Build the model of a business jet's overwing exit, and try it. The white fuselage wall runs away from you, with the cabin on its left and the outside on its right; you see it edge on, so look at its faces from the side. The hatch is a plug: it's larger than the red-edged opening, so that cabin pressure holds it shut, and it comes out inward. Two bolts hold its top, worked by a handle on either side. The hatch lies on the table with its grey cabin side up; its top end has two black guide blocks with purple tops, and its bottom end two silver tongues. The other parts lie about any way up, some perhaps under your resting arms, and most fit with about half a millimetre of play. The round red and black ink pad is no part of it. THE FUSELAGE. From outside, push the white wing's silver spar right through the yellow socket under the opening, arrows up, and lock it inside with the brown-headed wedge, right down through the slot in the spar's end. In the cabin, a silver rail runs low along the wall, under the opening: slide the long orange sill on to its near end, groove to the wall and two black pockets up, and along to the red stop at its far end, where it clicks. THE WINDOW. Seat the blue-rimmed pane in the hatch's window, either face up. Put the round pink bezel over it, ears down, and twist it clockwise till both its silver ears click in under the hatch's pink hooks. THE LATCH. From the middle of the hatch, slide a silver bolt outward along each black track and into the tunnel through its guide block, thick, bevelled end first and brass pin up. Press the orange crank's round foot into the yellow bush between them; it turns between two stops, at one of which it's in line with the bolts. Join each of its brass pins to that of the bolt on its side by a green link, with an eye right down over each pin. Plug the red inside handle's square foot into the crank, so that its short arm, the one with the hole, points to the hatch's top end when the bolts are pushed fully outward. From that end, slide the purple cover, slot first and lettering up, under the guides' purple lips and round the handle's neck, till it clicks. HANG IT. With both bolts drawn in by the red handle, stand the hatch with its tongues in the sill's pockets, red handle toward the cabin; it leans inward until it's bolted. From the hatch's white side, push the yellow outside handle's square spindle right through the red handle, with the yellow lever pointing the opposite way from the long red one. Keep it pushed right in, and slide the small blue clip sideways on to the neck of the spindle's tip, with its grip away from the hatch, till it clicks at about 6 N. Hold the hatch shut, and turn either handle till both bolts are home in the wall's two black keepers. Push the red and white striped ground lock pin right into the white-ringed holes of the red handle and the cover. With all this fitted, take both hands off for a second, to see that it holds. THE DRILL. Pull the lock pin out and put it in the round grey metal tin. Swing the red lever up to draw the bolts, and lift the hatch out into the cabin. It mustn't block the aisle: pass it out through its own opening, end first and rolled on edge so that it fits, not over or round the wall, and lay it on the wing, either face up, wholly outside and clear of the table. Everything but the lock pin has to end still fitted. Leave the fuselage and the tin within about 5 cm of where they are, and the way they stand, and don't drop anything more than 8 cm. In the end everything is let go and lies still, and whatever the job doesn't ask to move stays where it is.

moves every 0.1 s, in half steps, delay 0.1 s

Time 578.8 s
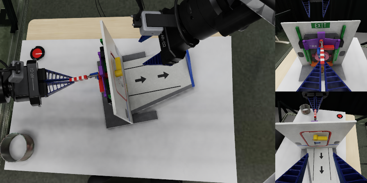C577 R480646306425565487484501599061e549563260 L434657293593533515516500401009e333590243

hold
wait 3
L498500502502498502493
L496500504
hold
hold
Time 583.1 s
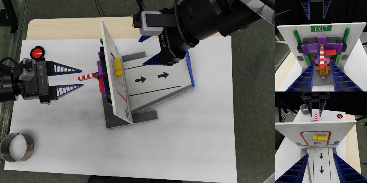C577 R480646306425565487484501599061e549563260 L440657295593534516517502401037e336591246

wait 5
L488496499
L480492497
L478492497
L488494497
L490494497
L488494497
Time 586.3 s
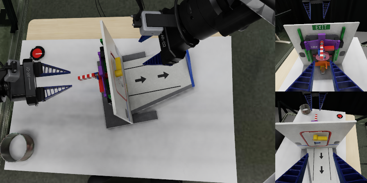C577 R480646306425565487484501599061e549563260 L433655294593534516517502401037e332588243

hold
hold
L510506501
L518510505
L520512505
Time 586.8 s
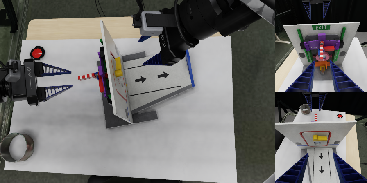C577 R480646306425565487484501599061e549563260 L434655294593533516517501401037e332588243

L510508503
L508508502500500500494
L510510503500500502494
L512510503
L512508505
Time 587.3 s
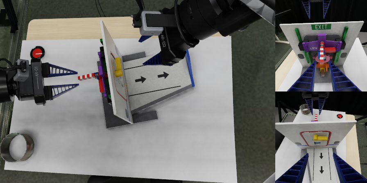C577 R480646306425565487484501599061e549563260 L437657295593534516517501401032e335591245

L512508503
L508506504
L504504502
hold
hold
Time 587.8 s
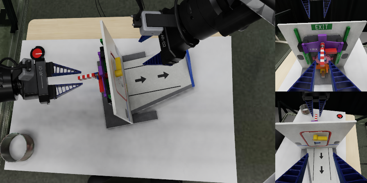C577 R480646306425565487484501599061e549563260 L439658295593534516517501401032e336592246

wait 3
L500500500500500500495
L500500500500500500495
L500500500500500500493
L500500500500500500493
L500500500500500500493
L500500500500500500493
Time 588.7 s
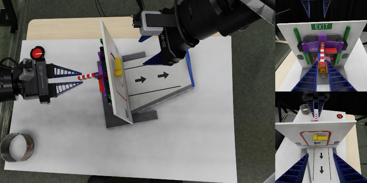C577 R480646306425565487484501599061e549563260 L439658295593534516517502401022e336592246

L500500500500500500493
L500500500500500500493
L500500500500500500494
L500500500500500500495
L500500500500500500495
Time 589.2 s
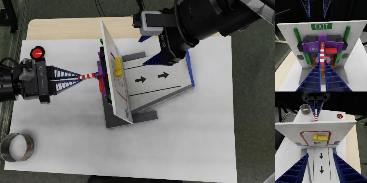C577 R480646306425565487484501599061e549563260 L439658295593534516517502401010e336592246

L500500500500500500495
L500500500500500500495
L500500500500500500495
L500500500500500500506
hold
hold
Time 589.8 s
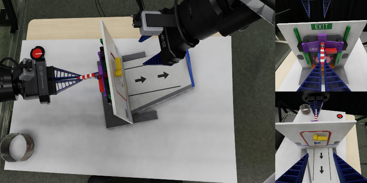C577 R480646306425565487484501599061e549563260 L439658295593534516517502401009e336592246

hold
L496500498
L490502499
L486502497
L482502499
L482500499
L484500499
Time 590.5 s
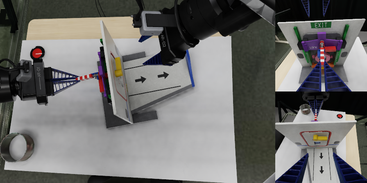C577 R480646306425565487484501599061e549563260 L437659295593534516516502401009e335592245

L484500499
L484500499
L484500499
L484500499
L488500501
